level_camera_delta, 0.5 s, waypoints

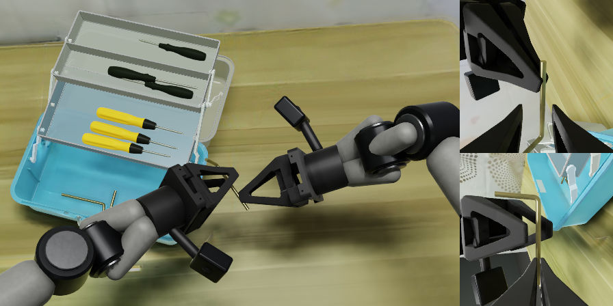R 25 737 245, -92 35 -19, 31 92 24, 3. L -5 734 266, 75 39 53, -34 92 -19, 27. Camera 879, 0 92 38, 100 0 0

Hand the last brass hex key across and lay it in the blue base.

R500500500500500500497 L501504503499501500473
